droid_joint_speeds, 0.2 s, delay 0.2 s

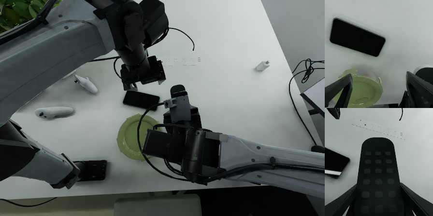R joints 76 87 57 -50 52 58, 197 -74 147, 79 -10 -60, 9 -95 28, 55. L joints -42 111 105 -78 5 -53, 281 40 174, 2 -13 -99, 19 -97 13, 79. Camera 69 3 552, 31 -3 -95, -4 -100 2

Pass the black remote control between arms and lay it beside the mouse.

[-0.63, -0.44, -0.38, -0.29, -0.06, -0.48, 0.85, 0.06, -0.28, -0.37, 0.10, -0.19, -0.26, 0.18]
